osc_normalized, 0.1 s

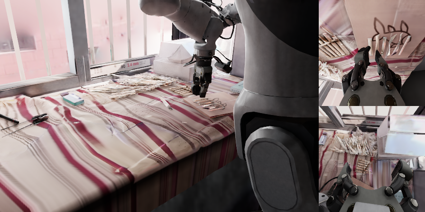R 459 -243 224, 82 13 -56, 14 -99 -3, 121. L 317 -115 38, 0 0 -100, -95 30 0, 13. Camera -286 621 397, 69 -60 -40, -65 -76 1

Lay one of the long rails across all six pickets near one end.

[0.000, 0.000, 0.000, 0.000, 0.000, 0.000, -1.00, -0.019, 0.083, 0.014, -0.006, 0.002, -0.058, 0.70]
